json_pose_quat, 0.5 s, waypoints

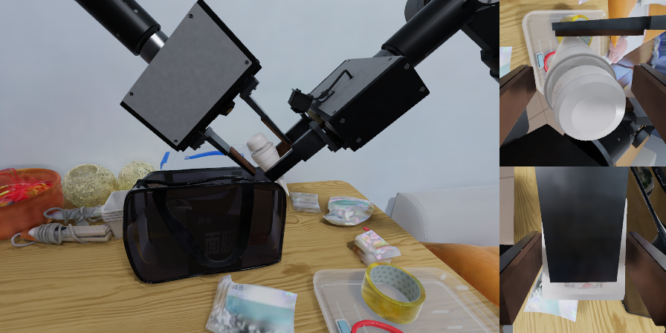R 417 -28 267, -1 71 -71, 100 1 0, 43. L 416 -14 285, 2 -72 -70, 1 -70 72, 54. Base. Camera 119 1 389, 92 1 -39, 2 -100 1
{"right": {"position": [0.417, -0.028, 0.267], "rotation": [0.272, -0.651, -0.655, -0.270], "gripper": 0.043}, "left": {"position": [0.416, -0.014, 0.285], "rotation": [0.389, 0.921, 0.008, 0.009], "gripper": 0.054}, "base": [0.000, 0.000, 0.000]}

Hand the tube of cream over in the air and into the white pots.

{"right": {"position": [0.418, -0.028, 0.267], "rotation": [0.271, -0.652, -0.654, -0.270], "gripper": 0.000}, "left": {"position": [0.416, -0.014, 0.283], "gripper": 0.000}}
